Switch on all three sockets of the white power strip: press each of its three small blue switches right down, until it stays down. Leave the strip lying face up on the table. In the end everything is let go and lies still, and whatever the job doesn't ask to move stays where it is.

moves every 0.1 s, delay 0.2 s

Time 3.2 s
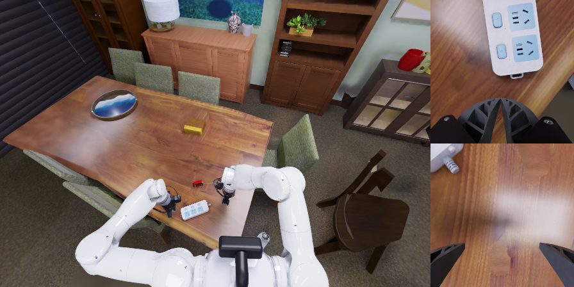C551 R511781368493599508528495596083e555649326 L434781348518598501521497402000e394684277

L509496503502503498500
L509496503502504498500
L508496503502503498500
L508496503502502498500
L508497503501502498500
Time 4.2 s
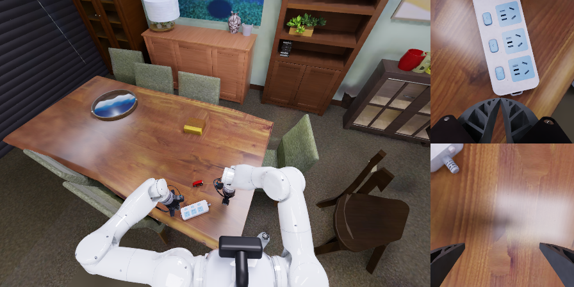C551 R511781368493599508528495596083e555649326 L440778349524597503513500401000e394684277

L505498502501502499500
L504498502
L504499501
L504499501501501499500
L504499501
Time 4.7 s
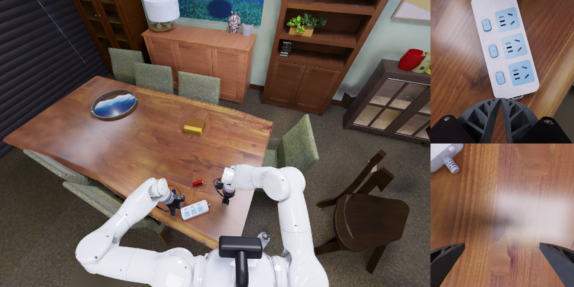C551 R511781368493599508528495596083e555649326 L442778350525597503511500401000e394684278

L503499501501501499500
L503499501
L504499501501502499500
L504499501
L503499501
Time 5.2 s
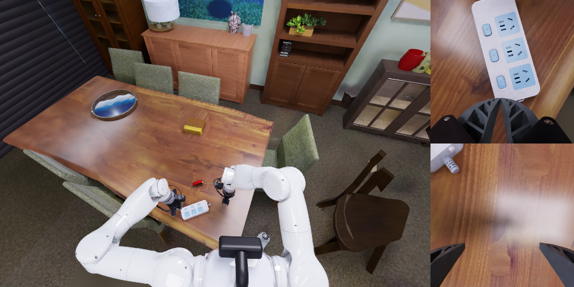C551 R511781368493599508528495596083e555649326 L443778350526596504509502400000e394684278

L504499501
L504499501501501499500
L503499500
hold
hold
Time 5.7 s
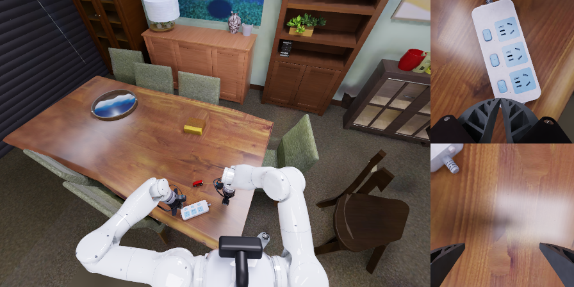C551 R511781368493599508528495596083e555649326 L445777351527596504507502400000e394683278

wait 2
L503505501
L506510501
L507512499
L506514499
L505515499
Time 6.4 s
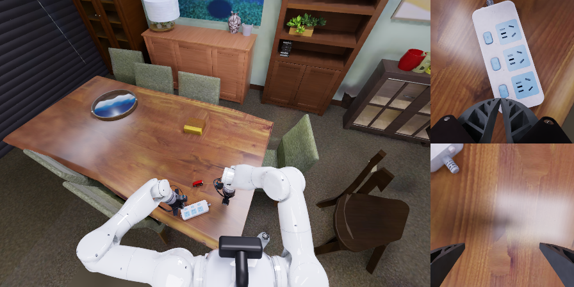C551 R511781368493599508528495596083e555649326 L446779351528596505507503400000e394683279

L502511499
L501510499
L501511500
L501512498
L500510499
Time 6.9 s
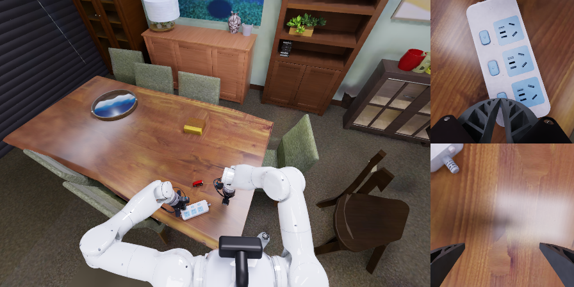C551 R511781368493599508528495596083e555649326 L448785351528596505507503400000e395683282

L500507499
L499504499
L499498499
L499493499
L503492501
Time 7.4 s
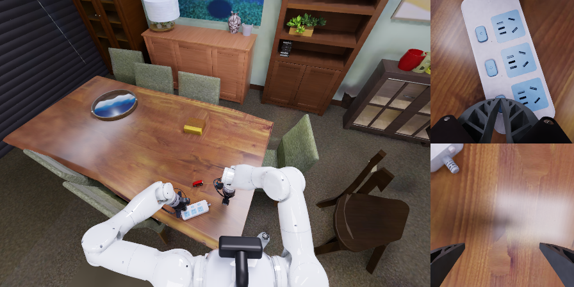C551 R511781368493599508528495596083e555649326 L449787351528596505507503400000e395683284

L507492504
L511495505
L514497506
L515499505
L515500505
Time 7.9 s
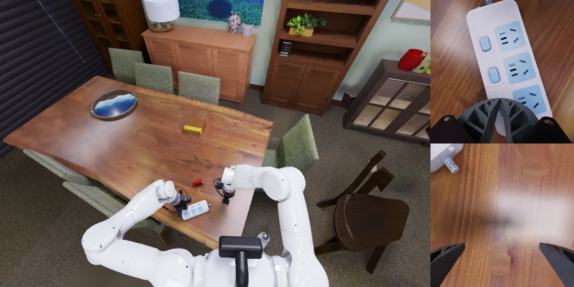C551 R511781368493599508528495596083e555649326 L451785352528596505508503400000e396682285

L512501504
L509504504
L508507503
L504508502
L501508500
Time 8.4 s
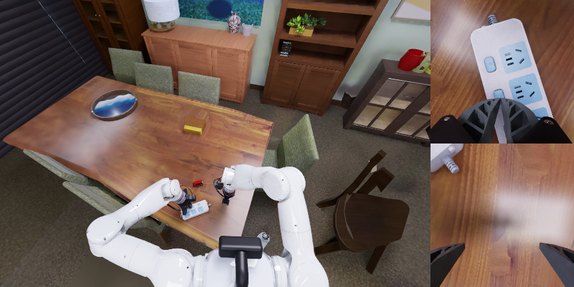C551 R511781368493599508528495596083e555649326 L457785354528596505507503400000e397681291

L500506500
L500505500
L500498500
L499493499
L503492501
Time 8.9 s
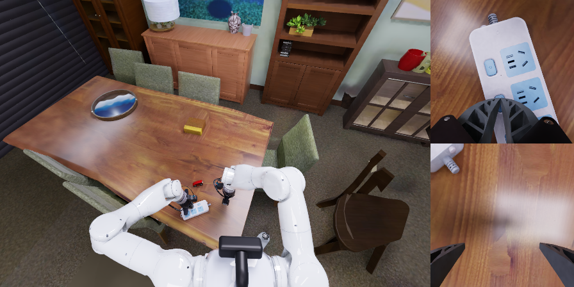C551 R511781368493599508528495596083e555649326 L458787355528596505507503400000e398681293

L507492503
L511495505
L514497506
L514500506
L514501506
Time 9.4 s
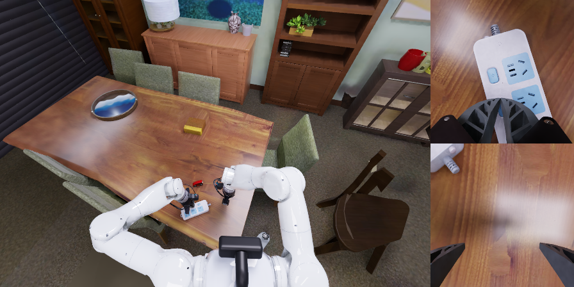C551 R511781368493599508528495596083e555649326 L461785356528596505508503400000e399680294

L511501505
L509503504
L507507504
L504508502
L501508500
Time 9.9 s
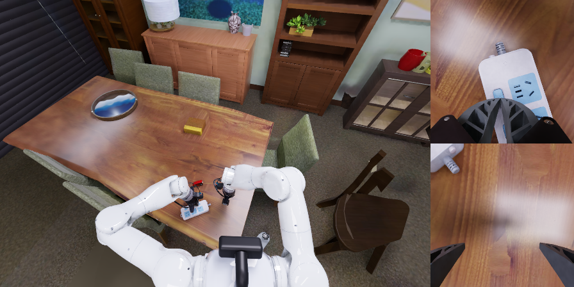C551 R511781368493599508528495596083e555649326 L467785358528596505507503400000e401680299

L500506500
L501504500
L500498500
L500493500
L499488497499500501525
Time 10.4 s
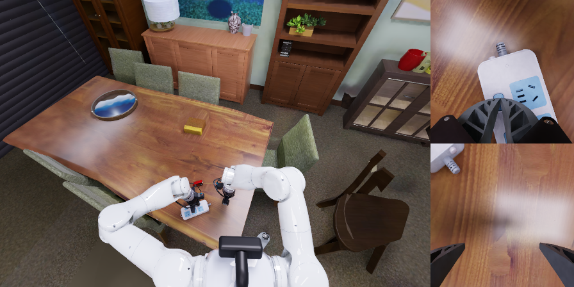C551 R511781368493599508528495596083e555649326 L468787359528596505507503400000e402680301

L499486495500500501525
L498488492500500500540
L498490489500500500540
L497492488500500500540
L498492488500500500532
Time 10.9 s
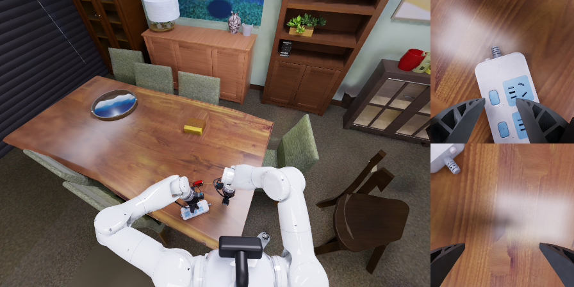C551 R511781368493599508528495596083e555649326 L468782356527596504507502400042e401679298

L497492488500500500518
L497491488500500500507
L497491488
L498491488
L498491488
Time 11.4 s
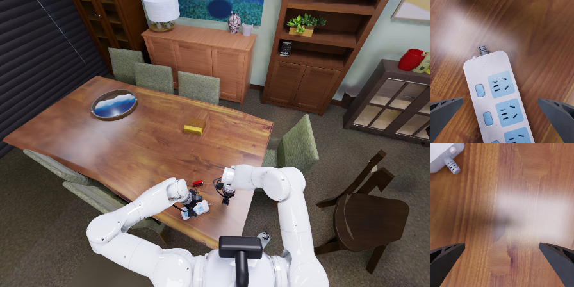C551 R511781368493599508528495596083e555649326 L466778350527596504507503400081e398679291

L497491489
L497490489
L498492491
L499496495
L500499499
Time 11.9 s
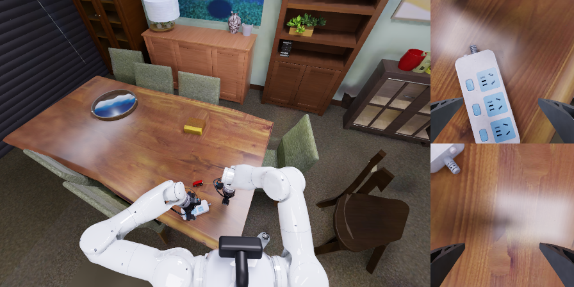C551 R511781368493599508528495596083e555649326 L465773345527596504507503400081e395681284

hold
hold
hold
hold
hold
